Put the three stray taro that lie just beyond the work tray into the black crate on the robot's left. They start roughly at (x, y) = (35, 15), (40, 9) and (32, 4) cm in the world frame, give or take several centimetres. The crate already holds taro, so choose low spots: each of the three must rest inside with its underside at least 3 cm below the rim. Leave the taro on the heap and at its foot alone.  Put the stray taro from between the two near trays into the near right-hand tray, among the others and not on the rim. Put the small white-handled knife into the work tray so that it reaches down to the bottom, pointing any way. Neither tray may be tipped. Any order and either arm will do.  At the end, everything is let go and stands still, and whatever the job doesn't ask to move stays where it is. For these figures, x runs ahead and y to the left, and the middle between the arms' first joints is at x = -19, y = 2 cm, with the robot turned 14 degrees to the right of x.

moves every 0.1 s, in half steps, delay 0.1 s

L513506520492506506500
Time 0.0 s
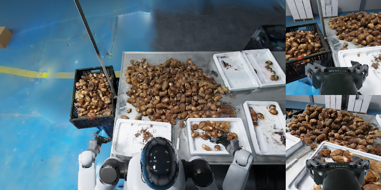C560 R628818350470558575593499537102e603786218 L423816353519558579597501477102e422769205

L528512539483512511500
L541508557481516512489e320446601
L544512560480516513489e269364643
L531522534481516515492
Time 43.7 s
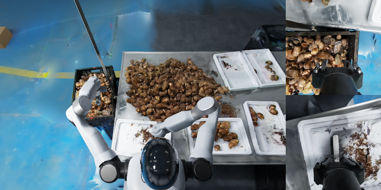C560 R523846337500600500403500524018e595719354 L399826420490599503511504401056e410701342

R500500500500500500515
R500500500500500500505
hold
hold
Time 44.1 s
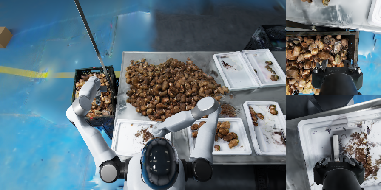C560 R523846337500600500403500524032e596719354 L399826420490599503511504401056e410701342

hold
R502482499
R500464500
R498436501
R498416501
R497418502
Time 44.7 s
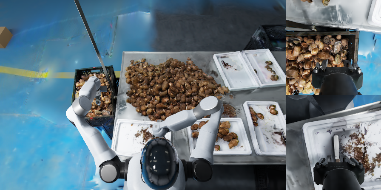C560 R524837336501600499403501524032e598714352 L399826420490599503511504401056e410701342

R496430505
R498450501
R497464502e511488491
R500482500e508498497
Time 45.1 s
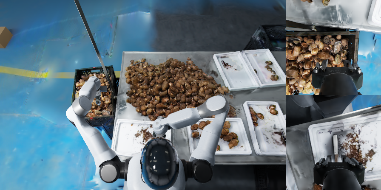C560 R524824337501600500403501524032e602706349 L399826420490599503511504401056e410701342

R498494501
hold
hold
hold
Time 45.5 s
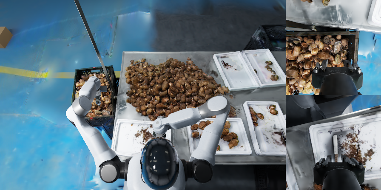C560 R523823337500600500403500524032e602706348 L399826420490599503511504401056e410701342

hold
hold
hold
hold
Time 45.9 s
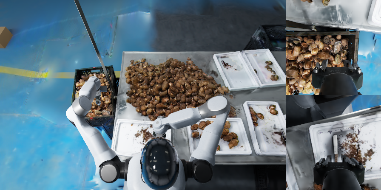C560 R523823337500600500403500524032e602706348 L399826420490599503511504401056e410701342

hold
hold
hold
hold
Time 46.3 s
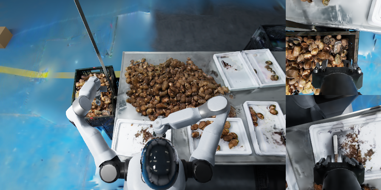C560 R523823337500600500403500524032e602706348 L399826420490599503511504401056e410701342

hold
hold
hold
hold
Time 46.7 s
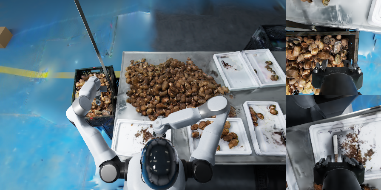C560 R523823337500600500403500524032e602706348 L399826420490599503511504401056e410701342

done
